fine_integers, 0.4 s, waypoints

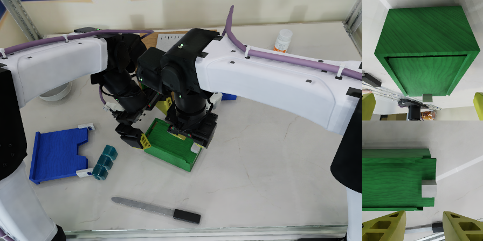R 231 12 116, -1 0 -100, -46 -89 1, 32. L 277 94 93, -24 -44 -87, 88 -48 0, 92. Camera -41 14 619, 54 4 -84, -1 -100 -5
23133,1188,11553,30443,-7486,-148,3244,27703,9428,9341,24076,14328,-6406,9166

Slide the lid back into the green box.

23840,508,11478,32014,-4846,444,3272,29116,12320,9589,24068,14428,-6577,9254
